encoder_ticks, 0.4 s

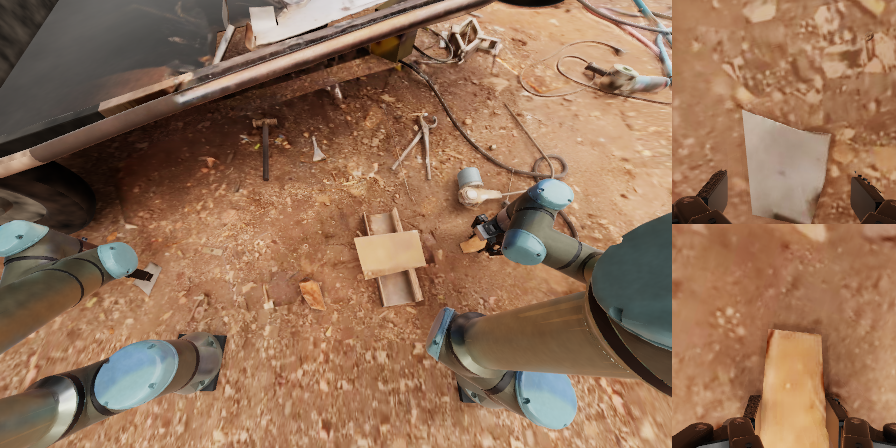R joints 59 -84 140 -146 -91 39, 379 -477 10, 0 0 -100, 94 34 0, 49. L joints 113 -96 144 -138 -90 36, 235 643 40, -1 0 -100, 22 98 0, 88. Camera 89 -14 759, 43 3 -90, 3 -100 -2
2714,1090,3637,388,1018,2496,49,3333,950,3692,477,1020,2459,88

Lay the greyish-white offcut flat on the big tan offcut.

2716,1091,3631,398,1015,2499,7,3332,1012,3717,390,1020,2459,88
